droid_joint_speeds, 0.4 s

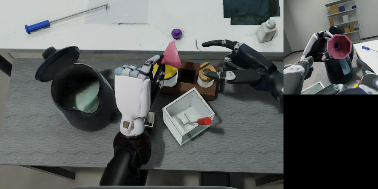R joints -41 -50 56 -7 78 2 -7, 450 -79 162, -10 99 11, 97 12 -22, 73, tips -1 87 171, -5 175 179, -10 98 117, -31 99 119, -48 100 120. L joints -11 -5 -19 4 78 1 45, 451 23 160, 87 -46 -15, 24 15 96, 19, tips -7 113 157, -7 159 166, 8 110 110, 33 113 109, 41 115 111. Camera 148 -3 849, 31 9 -95, 5 -100 -8

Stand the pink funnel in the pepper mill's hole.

[0.00, 0.00, 0.00, 0.00, 0.00, 0.00, 0.00, 0.12, 0.000, 0.000, 0.000, 0.000, 0.000, 0.000, 0.000, 0.000, 0.000, 0.000, 0.000, 0.000, 0.000, 0.000, 0.000, -0.06, -0.01, -0.13, 0.29, -0.21, -0.06, 0.46, 1.00, 0.000, 0.000, 0.000, 0.000, 0.000, 0.000, 0.000, 0.000, 0.000, 0.000, 0.000, 0.000, 0.000, 0.000, 0.000]
